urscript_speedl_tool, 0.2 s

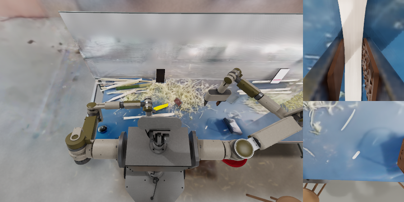R 438 1031 530, 0 100 0, 100 0 2, 84. L -22 1235 522, 1 100 1, 8 0 -100, 15. Camera 1248, 0 88 47, 100 0 0

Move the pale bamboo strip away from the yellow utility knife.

speedl(in_tool([0.000, 0.000, 0.000, 0.00, 0.00, 0.00]), a=5) # right
rq_move(0) # right
speedl(in_tool([-0.003, -0.005, -0.010, 0.00, 0.01, -0.03]), a=5) # left
rq_move(251) # left
